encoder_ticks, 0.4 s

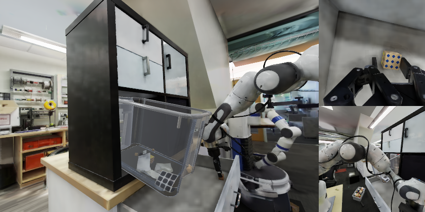R joints -26 54 -7 -83 0 128 -42, 556 -371 -125, -19 0 -98, -17 98 4, 47. Camera 376 518 284, 57 -82 4, -82 -57 -6
1747,2665,1970,1099,2049,3509,1574,47

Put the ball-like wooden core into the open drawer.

1756,2537,1961,1059,2045,3421,1567,46
